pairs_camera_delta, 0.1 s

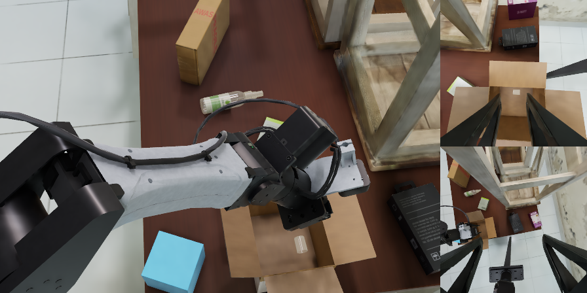R 365 -59 439, 2 3 100, 100 1 -2, 98. L 157 89 704, 58 31 76, 19 85 -49, 40. Camera 850, -1 -51 -86

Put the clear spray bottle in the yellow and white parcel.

R: position x=+0 y=+0 z=+0 rotation rx=+0.0 ry=-0.1 rz=+0.0 grip=+1 | L: position x=-37 y=-35 z=+6 rotation rx=+0.3 ry=-2.3 rz=-5.3 grip=+1
